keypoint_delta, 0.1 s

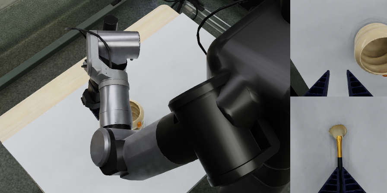R 254 1170 752, -36 90 -23, -52 1 85, 7. L -119 1053 598, -16 98 -8, 88 18 43, 31. Camera 1203, 0 85 53, 100 0 0

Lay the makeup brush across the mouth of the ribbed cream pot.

R467472492495500504502499491 L455476472503501502490498512
